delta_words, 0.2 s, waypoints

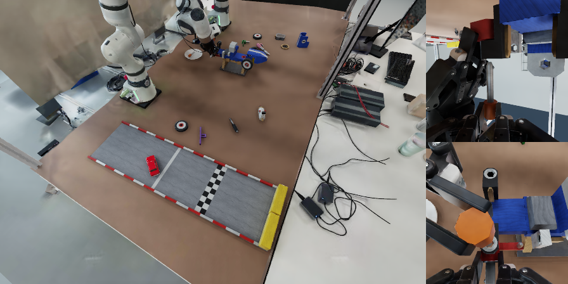R -17 750 1222, 21 88 44, 91 0 -42, 24. L -15 655 1249, 58 0 -82, 82 -2 58, 18. Camera 869, -1 83 56, 100 2 0

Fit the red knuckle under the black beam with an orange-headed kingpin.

R right 0 tipaway 0 close 24 L right 2 down 5 away 2 tipaway 1 tipleft 1 close 18
